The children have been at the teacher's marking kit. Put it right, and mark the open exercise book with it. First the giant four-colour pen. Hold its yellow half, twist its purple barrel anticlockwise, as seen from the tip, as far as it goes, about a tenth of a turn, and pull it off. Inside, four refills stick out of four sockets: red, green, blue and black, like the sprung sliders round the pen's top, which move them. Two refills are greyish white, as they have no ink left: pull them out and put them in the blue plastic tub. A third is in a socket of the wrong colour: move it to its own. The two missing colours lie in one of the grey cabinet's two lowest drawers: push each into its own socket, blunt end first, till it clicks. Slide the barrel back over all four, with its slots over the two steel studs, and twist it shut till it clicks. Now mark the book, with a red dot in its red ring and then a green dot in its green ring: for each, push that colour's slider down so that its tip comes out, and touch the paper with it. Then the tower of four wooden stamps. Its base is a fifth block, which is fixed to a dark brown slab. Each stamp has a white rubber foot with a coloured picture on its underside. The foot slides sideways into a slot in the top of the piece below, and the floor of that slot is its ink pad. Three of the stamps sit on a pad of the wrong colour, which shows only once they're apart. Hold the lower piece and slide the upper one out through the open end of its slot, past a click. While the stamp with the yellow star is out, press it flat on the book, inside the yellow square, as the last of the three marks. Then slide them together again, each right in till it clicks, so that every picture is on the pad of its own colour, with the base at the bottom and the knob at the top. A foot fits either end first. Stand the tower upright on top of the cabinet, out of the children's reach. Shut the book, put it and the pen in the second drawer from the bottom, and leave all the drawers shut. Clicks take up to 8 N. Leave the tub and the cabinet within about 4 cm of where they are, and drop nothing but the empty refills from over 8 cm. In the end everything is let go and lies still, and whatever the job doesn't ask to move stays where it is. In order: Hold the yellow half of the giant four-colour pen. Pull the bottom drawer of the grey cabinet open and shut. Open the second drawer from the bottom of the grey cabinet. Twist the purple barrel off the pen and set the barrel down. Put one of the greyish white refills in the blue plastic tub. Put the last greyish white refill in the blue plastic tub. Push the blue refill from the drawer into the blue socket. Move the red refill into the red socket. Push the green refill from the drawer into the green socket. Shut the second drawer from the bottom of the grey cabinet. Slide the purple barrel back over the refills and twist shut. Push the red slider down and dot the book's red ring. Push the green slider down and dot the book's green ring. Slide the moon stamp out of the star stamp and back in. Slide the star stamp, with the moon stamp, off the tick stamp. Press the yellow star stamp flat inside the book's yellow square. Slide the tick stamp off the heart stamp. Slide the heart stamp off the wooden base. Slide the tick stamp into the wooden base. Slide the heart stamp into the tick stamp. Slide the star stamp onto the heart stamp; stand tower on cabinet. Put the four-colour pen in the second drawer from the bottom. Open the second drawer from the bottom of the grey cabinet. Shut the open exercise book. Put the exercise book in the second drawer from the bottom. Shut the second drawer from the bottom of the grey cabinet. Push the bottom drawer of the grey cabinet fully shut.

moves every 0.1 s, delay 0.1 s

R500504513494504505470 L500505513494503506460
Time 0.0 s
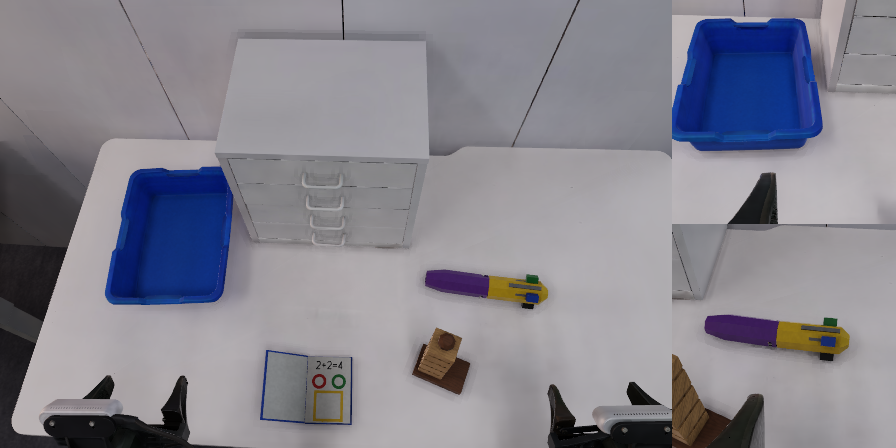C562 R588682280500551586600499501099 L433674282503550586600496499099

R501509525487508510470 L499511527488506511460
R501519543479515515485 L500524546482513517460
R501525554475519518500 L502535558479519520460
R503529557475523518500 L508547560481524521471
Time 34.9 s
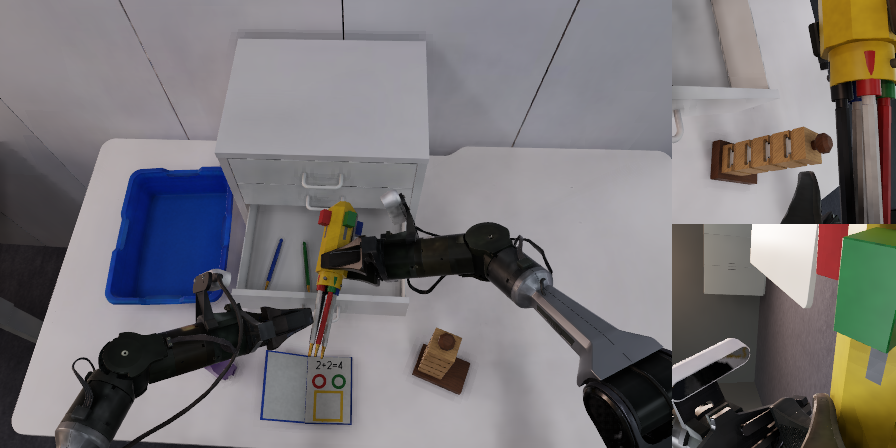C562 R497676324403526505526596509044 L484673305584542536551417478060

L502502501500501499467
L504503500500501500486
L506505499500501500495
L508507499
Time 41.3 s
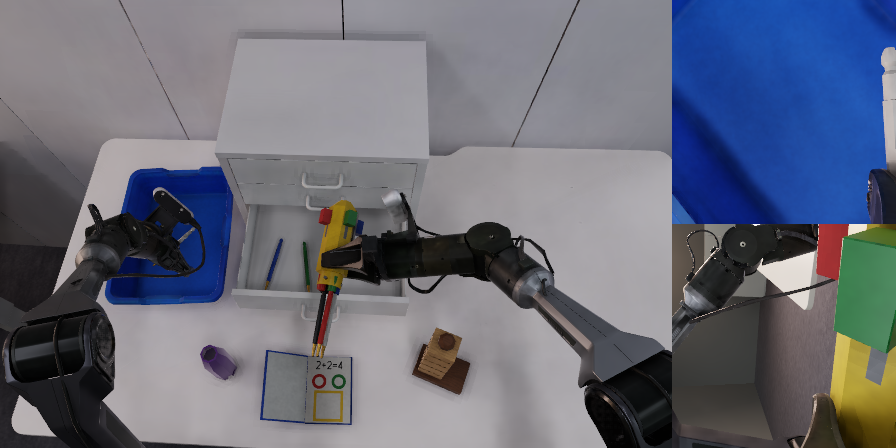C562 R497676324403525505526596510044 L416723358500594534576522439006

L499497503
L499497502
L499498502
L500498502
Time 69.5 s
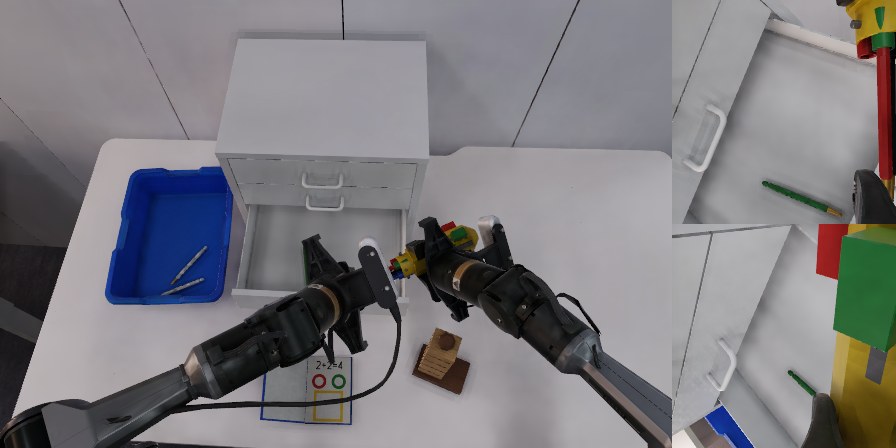C562 R531687330462571559534570438044 L507672319529580553541539418019

R486479496516493506490 L507491493490499490500
R493488500507497502490 L503495496497501497500
R496492500504498501490 L500495499
R497493500504498500490 L500495500
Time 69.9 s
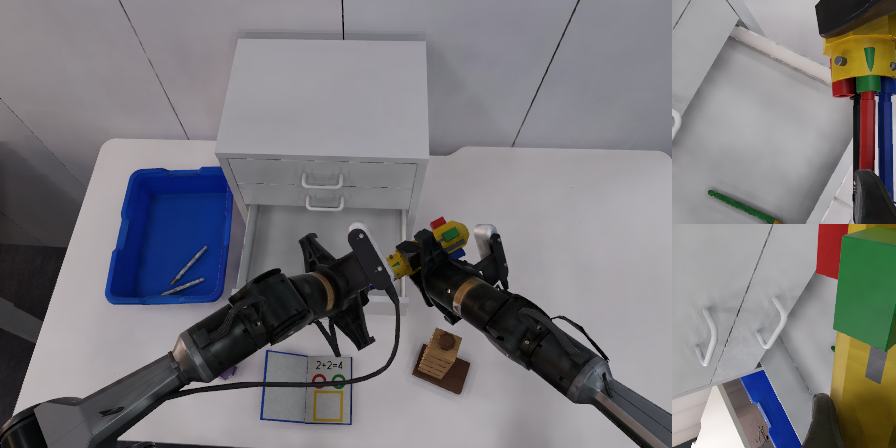C562 R527683329454558567533581452044 L509671318537583543547523415019

R497493500504497500490 L500495499
R497494500503498500490 L500496499
R498496500 L500497499
R499498500 L500498500
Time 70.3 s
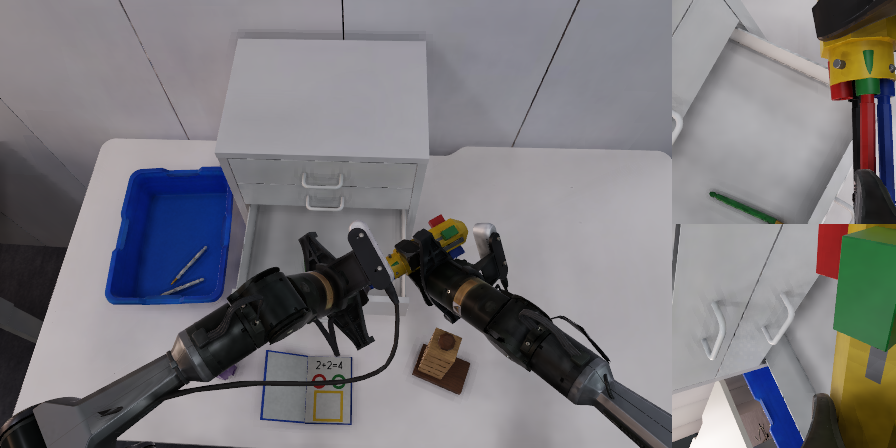C562 R527682329453557567534582455044 L509670318537583542546523414019

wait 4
L501507503499499499500
L502515506499499498500
L503520506
L503523506
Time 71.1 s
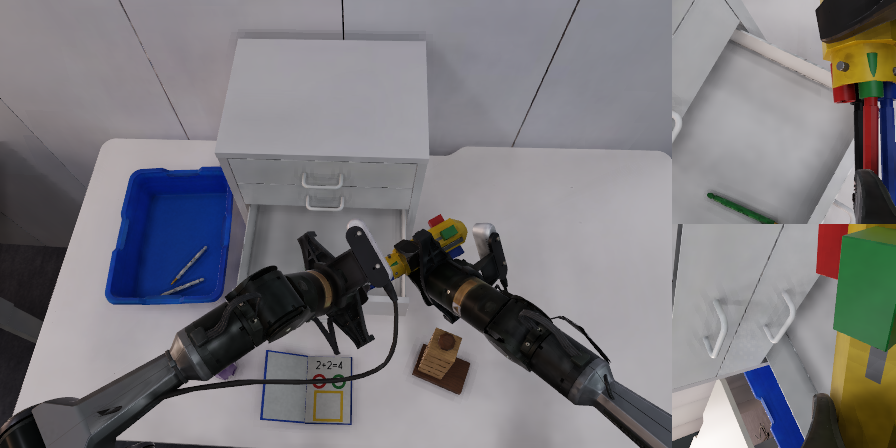C562 R526682329453556568534583455044 L508672319538582542548522415019

L503521505
L504518504
L503514503
L503511502
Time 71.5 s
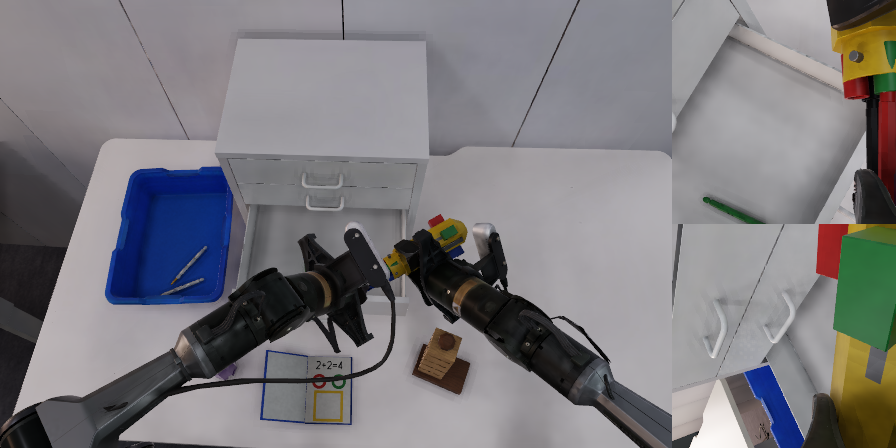C562 R527682329453556568534583455044 L508675320539582543548522415019

L502509501
L502509501
L502509501
L502509501
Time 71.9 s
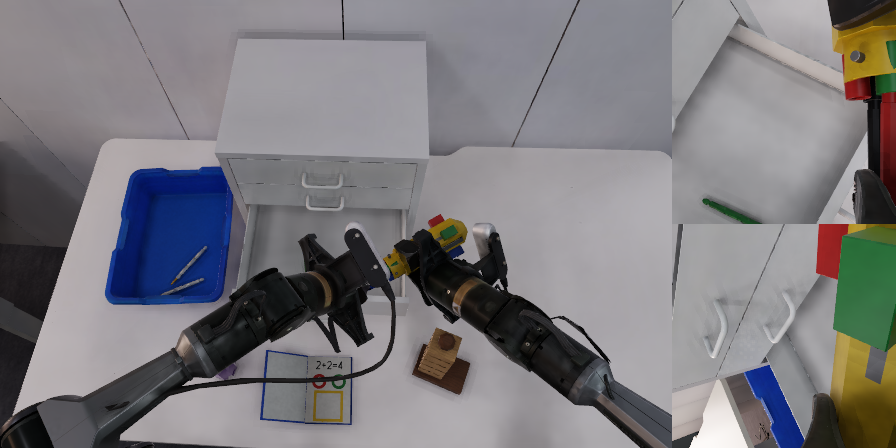C562 R526681329453556568534583455044 L509676320539582543548522415019

L502508500
L501505500
hold
hold
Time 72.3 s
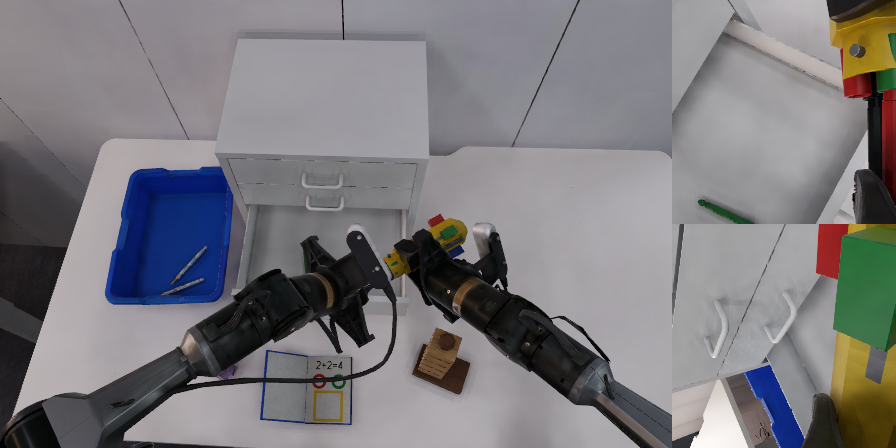C562 R526681329453556568534583455044 L509678320539582542548521415019

hold
L500500500500500500481
L500500500500500500481
L500500500500500500493
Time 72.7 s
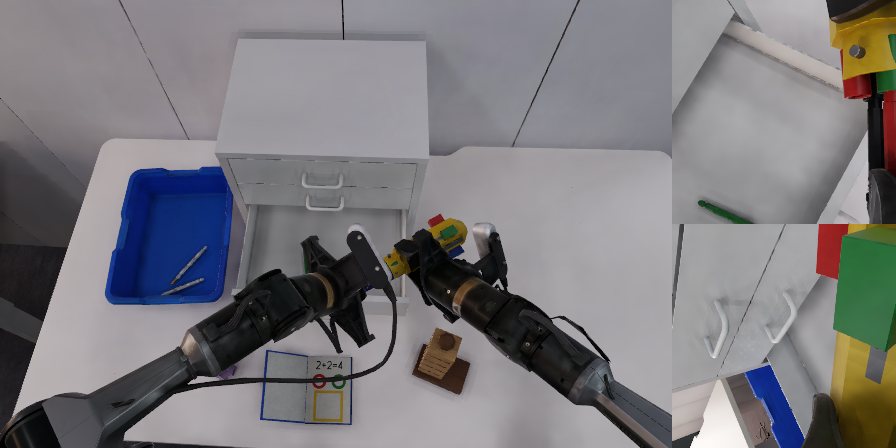C562 R526681329453556568534583455044 L509678320539582542547522415006

L500500500500499500494
L500500500500499500494
L500500500500499500494
hold
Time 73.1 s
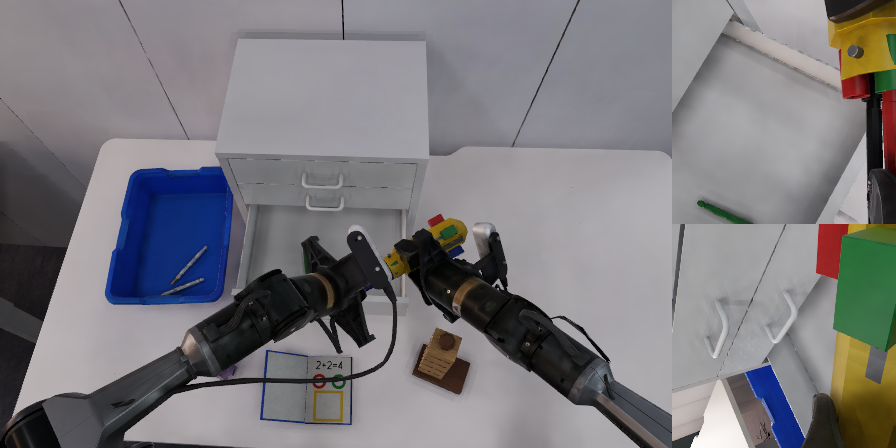C562 R526681329453556568534583455044 L509678320539582542548521415006

hold
hold
hold
L496501498
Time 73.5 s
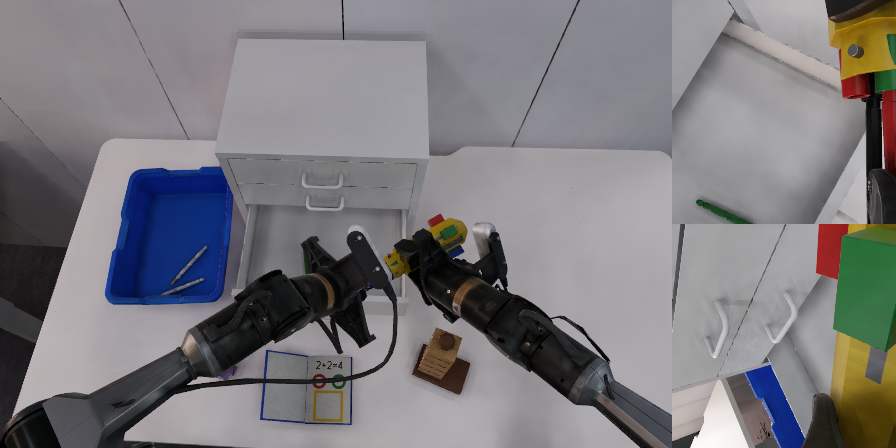C562 R526681329453556568534583455044 L509678320539582542548521415006

L491502495
L485503492
L478505488
L474506487
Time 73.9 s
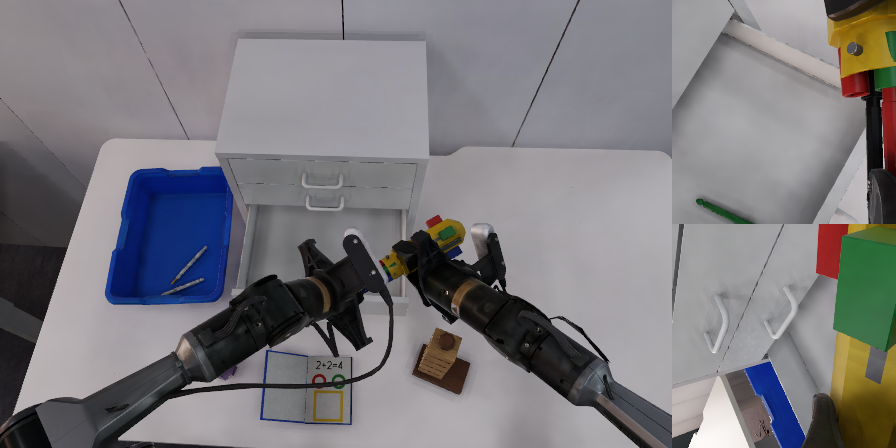C562 R526681329452556567534583456044 L506678318539581543548521415006

L473506487
L479498488
L484489489
L488481490
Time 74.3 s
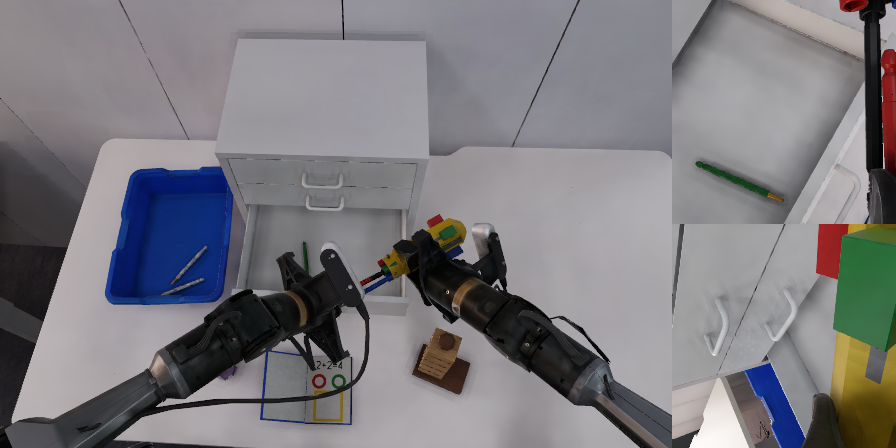C562 R526681329452556568534583455044 L500680315538582543548522415006

L489478489
R502497494503497496490 L489474481495497498494
R505493489506494491490 L489467473492493495494
R510495475516489496490 L493472463483494485494
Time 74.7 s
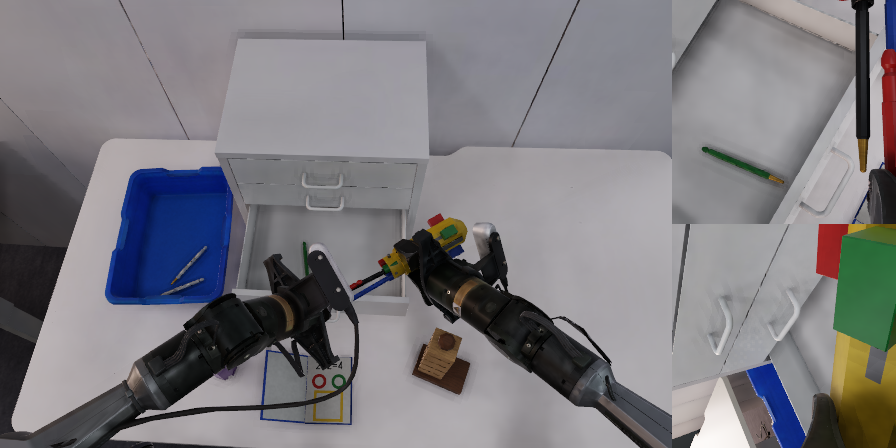C562 R527679328452555569536584459044 L496673310538583541551519416006

R512500463524484502490 L497480457475497477494
R509502459529483511490 L504488462474501471494
R505498462532483517490 L508494467476503469494
R497489467532482519490 L509499470477501468494
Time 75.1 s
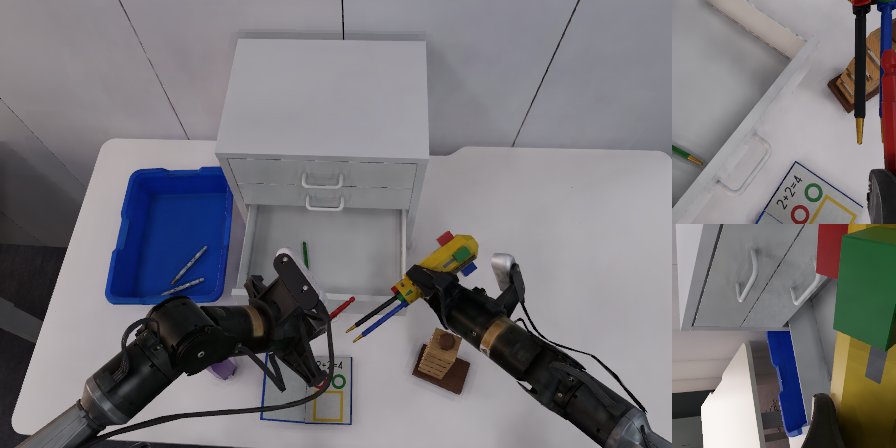C562 R531680317437530571534594491044 L495670300559578521555481419006

R489483469530481520490 L510501470477499468494
R484483473523481516490 L512504473481498474494
R483489479516483511490 L515507476484499481494
R489497488507489505490 L518509484491500488494
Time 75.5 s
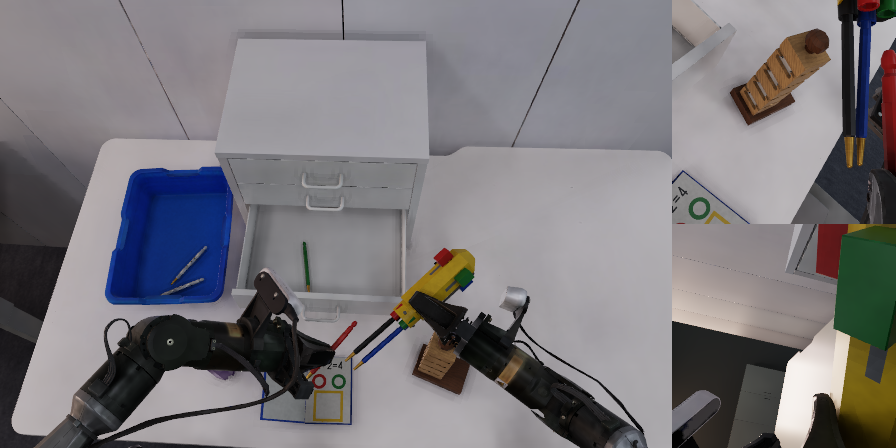C562 R527675310422499563515597521044 L497673292577564506548449429006

R494503494502495502490 L521510492497500493494
R498506498 L523509499500500496494
R499507500 L523507504
R500507501 L515503504
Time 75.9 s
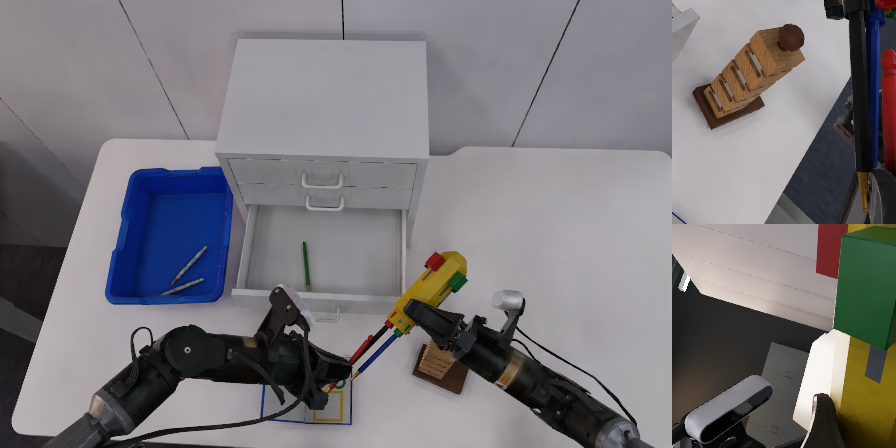C562 R525673307418493557510596527044 L503678289581559503545442432006

R500507501 L508499502
R500505501 L504496501
R500503501 L503495500
L503495499
